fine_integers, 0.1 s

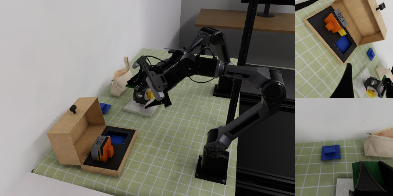R 440 -13 145, 86 -9 -51, -10 -99 0, 24. L 264 303 261, 73 7 -68, 63 -47 62, 61. Camera 0 1059 745, 27 -81 -52, -95 -32 0
44042,-1254,14458,26797,-1317,15293,2374,26441,30270,26054,22133,13640,10099,6115

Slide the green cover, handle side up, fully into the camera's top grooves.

43708,-1241,14615,26869,-1447,15268,0,26443,30270,26057,22131,13640,10100,6160
